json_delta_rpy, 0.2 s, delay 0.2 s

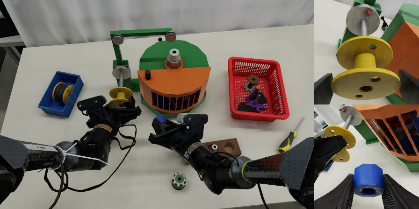R 284 6 118, 74 56 -38, 26 -75 -60, 30. L 354 127 114, 88 -17 -45, 3 -91 40, 72. Camera -6 8 716, 51 1 -86, -1 -100 -2

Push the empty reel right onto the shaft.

{"right": {"grip": 0.19}, "left": {"position": {"x": 4.9, "y": -0.5, "z": 0.3}, "rotation": {"roll": -0.3, "pitch": -0.4, "yaw": 0.5}, "grip": 0.62}}
